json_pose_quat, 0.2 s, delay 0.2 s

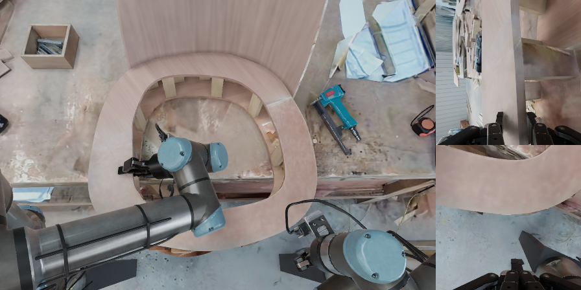R 64 -262 241, -1 0 -100, 40 -91 0, 0. L 307 232 164, 2 88 -47, -3 -47 -88, 32. Camera 80 -16 999, 34 -3 -94, -3 -100 2
{"right": {"position": [0.064, -0.262, 0.241], "rotation": [0.001, -0.978, -0.207, 0.003], "gripper": 0.000}, "left": {"position": [0.307, 0.232, 0.164], "rotation": [0.514, -0.858, 0.017, 0.000], "gripper": 0.032}}

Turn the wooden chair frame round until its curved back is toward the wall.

{"left": {"position": [0.278, 0.209, 0.167], "rotation": [0.515, -0.857, -0.011, 0.016], "gripper": 0.000}}
